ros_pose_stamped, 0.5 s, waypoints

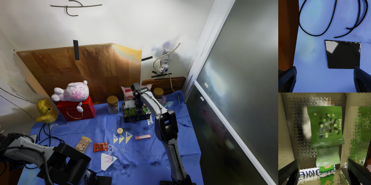R 460 23 82, 19 12 -97, 95 24 22, 71. L 62 505 163, 5 25 -97, 48 -85 -20, 89. Camera -84 5 864, 67 1 -74, 6 -100 3
right_pose: {position: {x: 0.4602, y: 0.0230, z: 0.0823}, orientation: {x: 0.608, y: 0.786, z: 0.107, w: 0.040}}
right_gripper: {position: 0.0711}
left_pose: {position: {x: 0.0618, y: 0.5049, z: 0.1631}, orientation: {x: -0.961, y: -0.244, z: -0.055, w: 0.117}}
left_gripper: {position: 0.0888}

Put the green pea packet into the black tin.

right_pose: {position: {x: 0.4485, y: 0.0164, z: 0.1586}, orientation: {x: 0.603, y: 0.780, z: 0.155, w: 0.062}}
left_pose: {position: {x: 0.0618, y: 0.5050, z: 0.1631}, orientation: {x: -0.961, y: -0.244, z: -0.055, w: 0.118}}
left_gripper: {position: 0.0901}
